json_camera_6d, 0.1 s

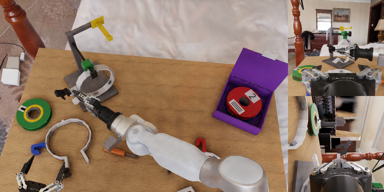R -243 -12 994, -80 -53 28, 0 -48 -88, 10. L -293 194 871, 22 -80 55, 97 18 -14, 101. Camera 1076, 0 -48 -88
{"right": {"position": [-0.243, -0.012, 0.994], "rotation": [-0.599, 0.703, -0.383, 0.003, -0.477, -0.879], "gripper": 0.010}, "left": {"position": [-0.293, 0.194, 0.871], "rotation": [-0.011, -0.568, -0.823, 0.975, 0.177, -0.136], "gripper": 0.101}}

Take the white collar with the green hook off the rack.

{"right": {"position": [-0.243, -0.015, 0.988], "rotation": [-0.599, 0.704, -0.382, 0.001, -0.476, -0.879], "gripper": 0.000}, "left": {"position": [-0.282, 0.182, 0.878], "rotation": [-0.005, -0.571, -0.821, 0.944, 0.269, -0.193], "gripper": 0.090}}
